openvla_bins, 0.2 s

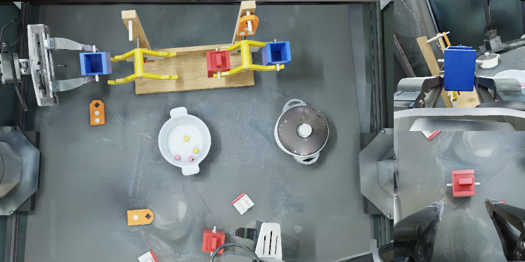R 75 246 735, -56 3 83, 12 -98 12, 58. L -199 -131 694, 100 -6 4, 5 98 17, 40. Camera 857, -1 -12 -99

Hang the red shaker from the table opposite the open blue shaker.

128 128 128 128 128 128 254 126 127 131 123 136 126 0
